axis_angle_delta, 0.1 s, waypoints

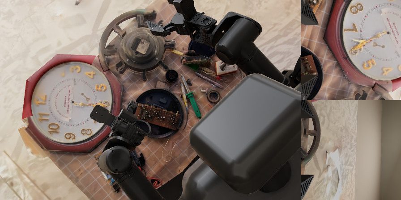R 488 -235 252, 83 13 -55, 14 -99 -1, 108. L 306 110 113, 24 -4 -97, 26 -96 11, 98. Camera 156 106 1185, 12 -11 -99, -69 -72 0

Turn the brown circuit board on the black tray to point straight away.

left position: -2.7 -4.3 -2.0; rotation: -0.16 0.89 0.42 16.2; gripper: 9.4
